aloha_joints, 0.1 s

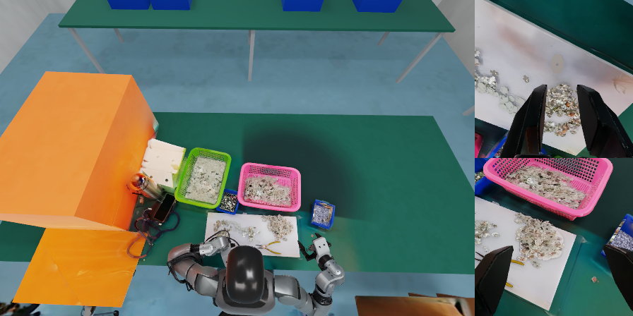R joints 10 -38 -67 -50 14 74 83, 177 -274 214, 74 32 -59, 40 -92 0, 82. L joints -40 61 -56 -51 37 15 -91, 135 92 70, -2 -8 -100, -41 91 -7, 27. Camera 74 36 1164, 46 2 -89, 5 -100 0
[-0.703, 1.068, -0.969, -0.889, 0.645, 0.267, -1.593, 0.32, 0.168, -0.665, -1.170, -0.873, 0.250, 1.284, 1.455, 1.00]

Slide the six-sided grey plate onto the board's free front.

[-0.869, 1.030, -1.181, -0.865, 0.669, 0.331, -1.603, 0.31, 0.168, -0.665, -1.170, -0.873, 0.250, 1.284, 1.455, 1.00]
